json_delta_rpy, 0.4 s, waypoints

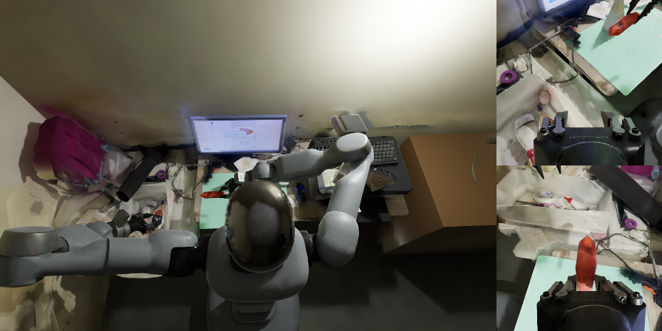R 340 142 217, 4 67 -74, 99 8 13, 28. L 227 424 234, 44 -39 -81, -67 -74 -1, 55. Camera -149 26 1406, 47 -2 -88, -4 -100 0

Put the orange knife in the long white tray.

{"right": {"position": {"x": 0.0, "y": 0.0, "z": -0.2}, "grip": 0.12}, "left": {"position": {"x": 61.6, "y": -101.0, "z": 21.2}, "rotation": {"roll": 0.1, "pitch": -0.1, "yaw": -26.9}, "grip": 0.55}}
